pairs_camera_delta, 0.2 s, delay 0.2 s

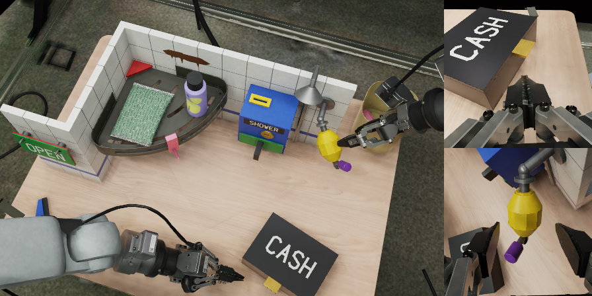R 242 -20 883, -54 22 81, 71 -41 58, 59. L 35 255 916, 86 31 41, -13 90 -42, 0. Camera 994, 0 -43 -90

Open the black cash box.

R: position x=+0 y=+1 z=+0 rotation rx=+0.0 ry=-0.1 rz=-0.1 grip=+1 | L: position x=+34 y=+15 z=+13 rotation rx=-0.6 ry=+0.3 rz=+0.2
